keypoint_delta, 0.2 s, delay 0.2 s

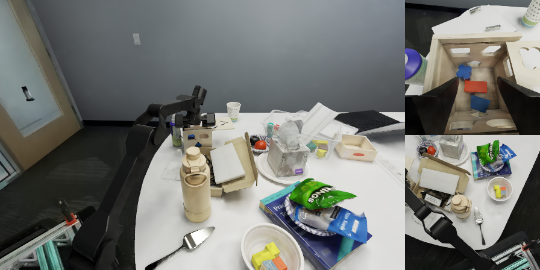R -50 444 809, -1 75 66, 100 -1 2, 57. Camera 573, -2 52 85, 100 4 0

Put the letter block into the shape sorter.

R500490495496501499504501499
